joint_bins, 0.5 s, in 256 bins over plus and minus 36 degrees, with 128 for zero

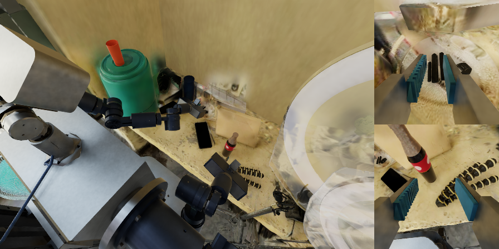R joints 93 -117 45 135 -46 -105 -159, 346 -285 752, 72 4 -69, -13 -97 -20, 46. L joints -122 -115 -60 38 -134 39 -58, 635 58 597, 79 -6 -61, -9 -100 -1, 20. Camera 38 -279 1427, 43 33 -84, 60 -80 0

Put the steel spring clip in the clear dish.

128 128 128 128 128 128 128 125 134 133 144 166 101 156 149 104
